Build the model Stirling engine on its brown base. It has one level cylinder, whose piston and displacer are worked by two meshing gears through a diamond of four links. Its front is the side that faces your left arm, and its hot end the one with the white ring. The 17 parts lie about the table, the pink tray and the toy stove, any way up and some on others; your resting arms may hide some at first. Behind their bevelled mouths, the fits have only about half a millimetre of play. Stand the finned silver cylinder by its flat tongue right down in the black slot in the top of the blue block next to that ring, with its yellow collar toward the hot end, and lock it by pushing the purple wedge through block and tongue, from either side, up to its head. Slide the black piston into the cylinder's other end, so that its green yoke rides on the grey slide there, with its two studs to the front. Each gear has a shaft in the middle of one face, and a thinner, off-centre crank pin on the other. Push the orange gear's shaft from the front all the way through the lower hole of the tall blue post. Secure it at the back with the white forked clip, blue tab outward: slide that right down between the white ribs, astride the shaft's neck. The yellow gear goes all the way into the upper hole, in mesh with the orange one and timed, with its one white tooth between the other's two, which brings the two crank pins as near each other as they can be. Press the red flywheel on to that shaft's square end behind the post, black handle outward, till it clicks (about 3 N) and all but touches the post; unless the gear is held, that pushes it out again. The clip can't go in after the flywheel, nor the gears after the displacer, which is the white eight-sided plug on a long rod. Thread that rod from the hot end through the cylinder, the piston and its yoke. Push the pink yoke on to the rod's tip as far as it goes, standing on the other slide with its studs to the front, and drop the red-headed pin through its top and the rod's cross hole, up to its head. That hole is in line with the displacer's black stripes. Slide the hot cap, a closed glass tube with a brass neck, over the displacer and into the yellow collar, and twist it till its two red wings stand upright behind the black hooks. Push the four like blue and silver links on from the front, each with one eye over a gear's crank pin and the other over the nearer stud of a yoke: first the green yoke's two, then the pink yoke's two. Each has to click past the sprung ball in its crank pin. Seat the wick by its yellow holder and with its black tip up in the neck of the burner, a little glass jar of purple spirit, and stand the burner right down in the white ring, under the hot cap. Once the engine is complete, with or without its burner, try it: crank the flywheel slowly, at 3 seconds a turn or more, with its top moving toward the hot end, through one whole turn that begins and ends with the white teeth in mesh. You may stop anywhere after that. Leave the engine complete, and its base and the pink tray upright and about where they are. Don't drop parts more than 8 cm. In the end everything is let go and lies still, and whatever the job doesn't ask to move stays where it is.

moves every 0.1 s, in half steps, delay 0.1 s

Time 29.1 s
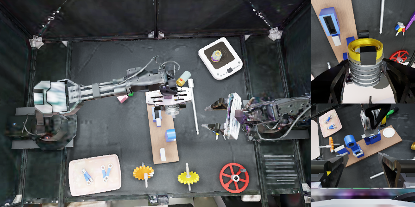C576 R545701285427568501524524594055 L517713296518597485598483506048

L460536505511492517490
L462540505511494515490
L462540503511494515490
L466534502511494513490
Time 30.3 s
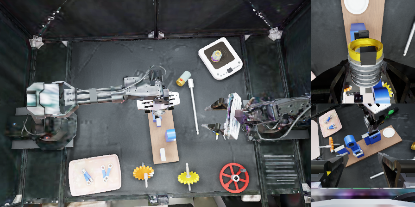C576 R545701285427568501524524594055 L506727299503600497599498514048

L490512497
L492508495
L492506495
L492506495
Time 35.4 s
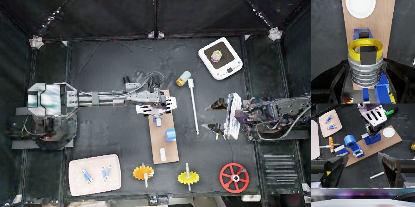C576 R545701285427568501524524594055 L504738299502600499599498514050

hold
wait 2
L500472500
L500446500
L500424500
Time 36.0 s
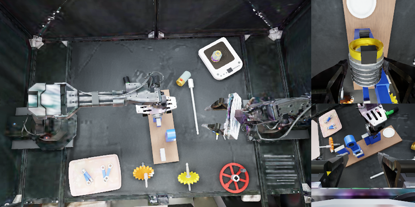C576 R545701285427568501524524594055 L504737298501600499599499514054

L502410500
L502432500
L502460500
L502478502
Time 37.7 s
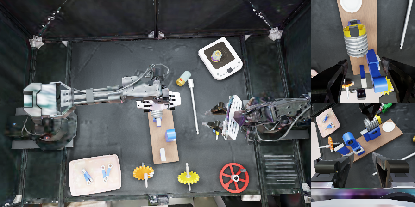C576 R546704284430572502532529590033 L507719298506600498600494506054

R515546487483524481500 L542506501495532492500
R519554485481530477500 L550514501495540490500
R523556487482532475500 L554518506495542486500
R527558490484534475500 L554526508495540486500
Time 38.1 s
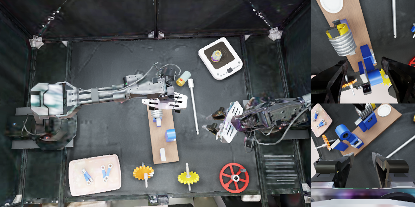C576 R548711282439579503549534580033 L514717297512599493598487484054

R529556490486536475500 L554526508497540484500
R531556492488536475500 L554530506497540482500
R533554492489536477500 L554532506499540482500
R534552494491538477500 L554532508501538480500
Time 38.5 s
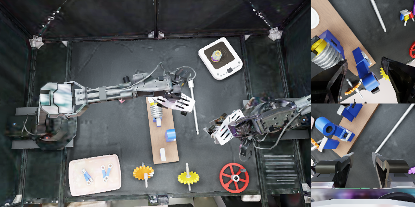C576 R552720280452588507570533563033 L523720297520597488588476460054

R536552494493538478500 L554532508501538480500
R536550496495540480500 L553534510501538480500
R538546497497540480500 L553534512503538478500
R540544499499540482500 L553536514506536476500
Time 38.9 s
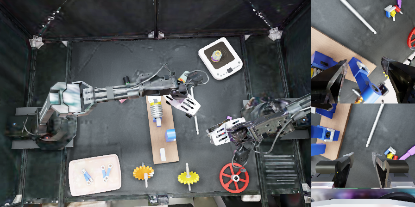C576 R558728279466593513587526541033 L532724297529594483572467439054

R542542501501542482500 L553536514506536476500
R544540503503542484500 L553536516508536476500
R544540505507542484500 L553538518508534474500
R544538505509542485500 L551536519510534475500
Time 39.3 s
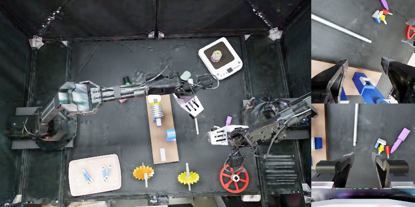C576 R564736279480596521597517516033 L541729298538590480550462422054

R544536507511540487500 L551538519512532473500
R546534509513540489500 L551538521514532473500
R545532513515542491500 L551536521514532473500
R545532515516542493500 L548536525516530473500
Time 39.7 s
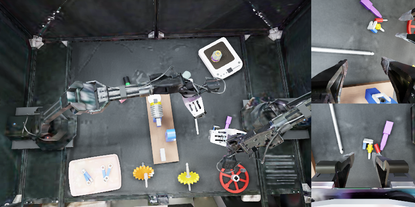C576 R571742279493595530599510491033 L549735300547585477525463411054

R545532517516540493500 L548540529518528471500
R547538523518538495500 L546538533520526471500
R546544529520536495500 L544538531520524471500
R535532522514524497500 L530526524511514481500
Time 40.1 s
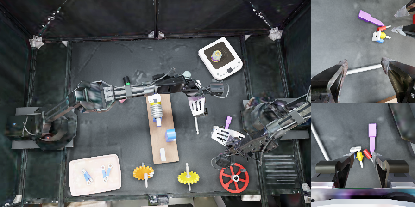C576 R578748282505592540594510466033 L557741304557579477501472404054

R519514513508510499500 L526526526513512483500
R509504509 L526526528515514483500
R506500506 L528528528515514483500
R506500506 L519520521509506489500
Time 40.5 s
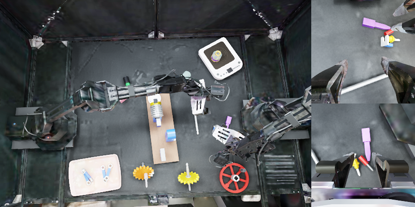C576 R580752284509590543591510460033 L561746307562575478488482402054

R506498506 L513516521507504490500
R506498504 L513512521509504489500
R504500504 L513518521509504491500
R504498502 L511520521509504493500
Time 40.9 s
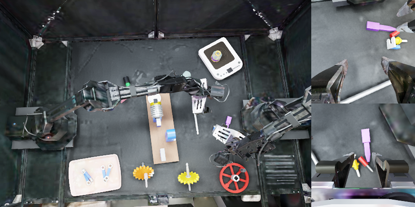C576 R581752284509589544591510460033 L564747309566572480483489402054

L509520523509504493500
L511514521509504491500
L511512521507504492500
L507512514
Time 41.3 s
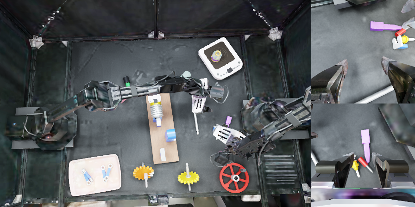C576 R581751284509589544591511460033 L566750311568571481478495402054

L503510514
L501506512
L501504510
L501504510
L501504510
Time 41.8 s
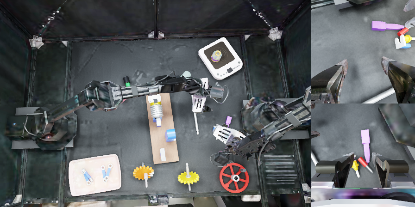C576 R581751284509589544591511460033 L566751311568570481477496403054

L501500510
L499500508
hold
hold
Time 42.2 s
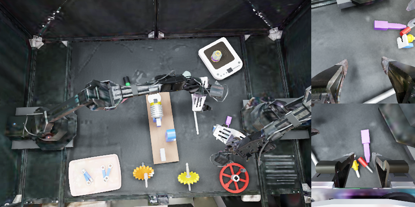C576 R581751284509589544591511460033 L566751313569570482478496403054

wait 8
L500504498
L500502496
hold
R502516504503488488489
R503532508507478478489
R505538512507480480494
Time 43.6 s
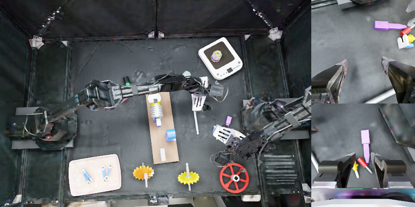C576 R581753285510589545593508463025 L566751313569570482478496403054

R505536514505486488500
R505530514503492492500
R503524514502494494500
R503518514
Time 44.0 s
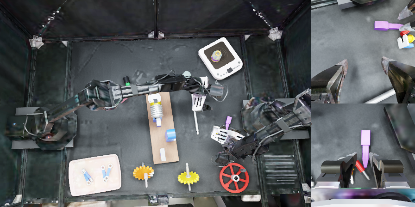C576 R582758286513587548596502471022 L566751313569570482478496403054

R505514512
R505516512
R505516512
R505518514
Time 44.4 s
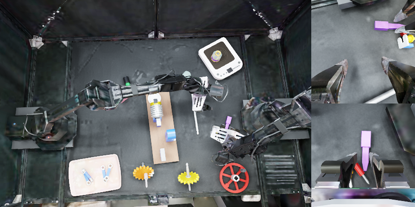C576 R582761287513586549596501472022 L566751313569570482478496403054

R503512512
R503506508
R502502506
R504502506
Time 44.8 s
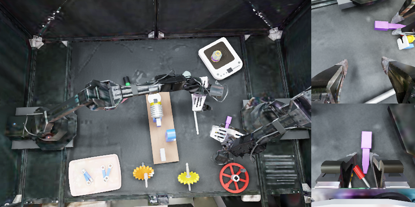C576 R582763288513586549596501473022 L566751313569570482478496403054

R504502506
R504502506
R502502504
hold
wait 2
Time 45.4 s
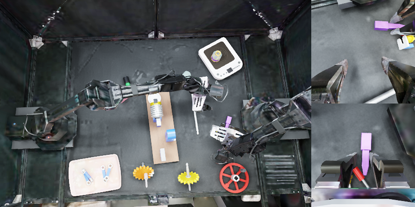C576 R583763289514586549596501472022 L566751313569570482478496403054

R500500500500500500478
R500500500500500500478
R500500500500500500489
R500500500500500500489
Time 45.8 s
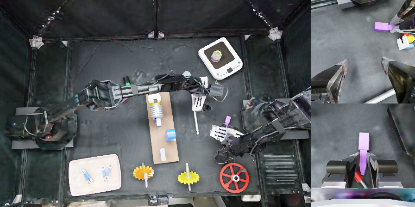C576 R583763289514586549596501472012 L566751313569570482478496403054

R500500500500500500489
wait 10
R500472500 L474474504486506505484
R500442500 L445444510473514510484
R474424492492490503490 L429408513465522508490
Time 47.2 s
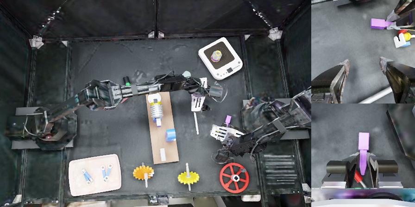C576 R583760290514586550596500472011 L563752311566571476475490404044

R443420482485478511490 L424378523464522502500
R433434480483476515490 L433382516468522496500
R435446482485476515490 L442396502472522492500
R437454484487476515490 L448402495476522492500
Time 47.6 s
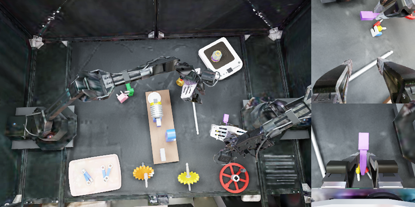C576 R577749288505589545599502484011 L551737313559566453464470412039

R453466489491484511490 L464428494484514493500
R453466489491484513490 L464428498487514491500
R447462488491480513490 L458422497485516489500
R439454488491476517490 L450410497483520487500
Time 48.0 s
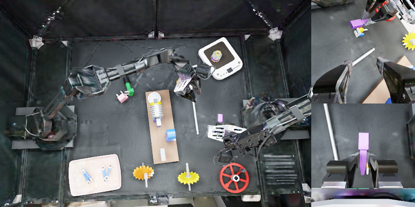C576 R570744287496591541600507495011 L544727311555559440454461420039

R453464489493482514490 L462426503487514489500
R443452490493478518490 L450412501483518485500
R428436491493470522490 L434392492477524480500
R416420494494464528490 L427380479476530474500
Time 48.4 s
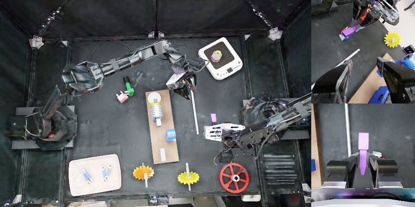C576 R562738287484592536599513509011 L537716310551549429444456430039

R416414498496464530490 L430382469476528472500
R424414499498466528490 L454422475485518481500
R432414502502468528490 L477456486493508489500
R446428500502476524490 L490476497498504494500
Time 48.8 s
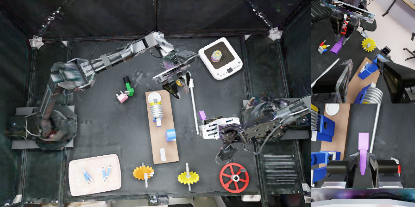C576 R550726287465589530592526530011 L527701306545535417430456444039

R448426503505478522490 L494482502498502494500
R450426503505478522490 L496484500
R454428503505480522490 L496484504
R468446502503488516490 L496486504
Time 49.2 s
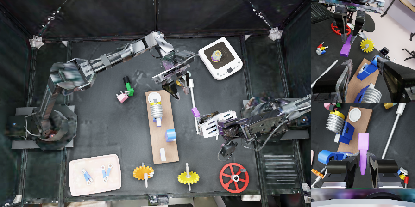C576 R543716288452583527583534543011 L527700305544533417429456445039

R472452500503490514490 L498492504
R474452500503488514490
R474450500503490514490
R476454500503492514490
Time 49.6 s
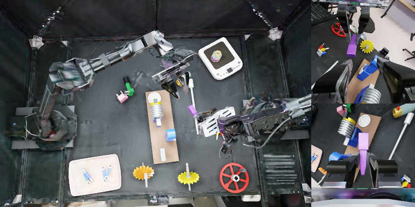C576 R540710290445580526578537550011 L527699306545532417428457445039

R478458499501492512490
R480462499501492512490
R480462499501494512490
R482464497501494510490
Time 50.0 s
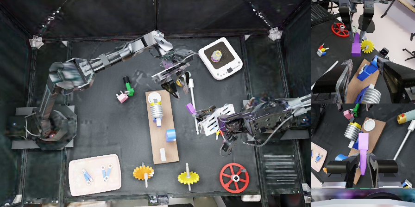C576 R538707290441577525575539554011 L527699306545532417428457445039

R482464499501494510490
R484468497499496510490
R486474495499498508490
R488478495500498506490
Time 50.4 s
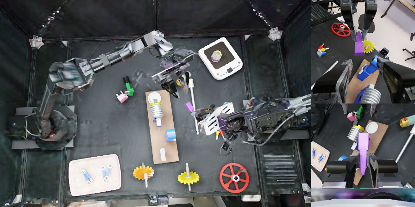C576 R537705291439575525572540556011 L527699306545532417428457445039

R488478493498498506490
R490480493
R490480495
R492484497
